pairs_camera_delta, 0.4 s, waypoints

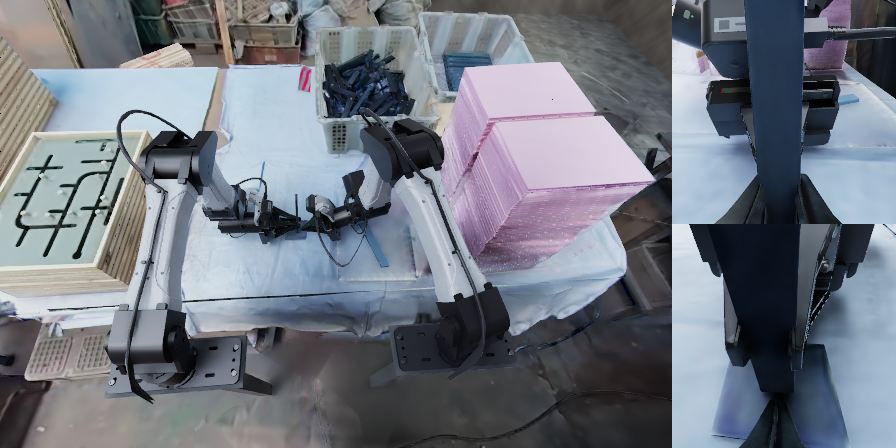R -82 12 865, -91 28 31, -10 -86 51, 0. L -109 -5 831, 100 -1 5, 4 87 -49, 17. Camera 768, 4 -51 -86

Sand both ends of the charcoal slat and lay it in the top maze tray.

R: position x=+8 y=+9 z=+15 rotation rx=-0.6 ry=+4.7 rz=+0.0 | L: position x=-2 y=-2 z=+18 rotation rx=-2.2 ry=-4.4 rz=+2.5 grip=-17
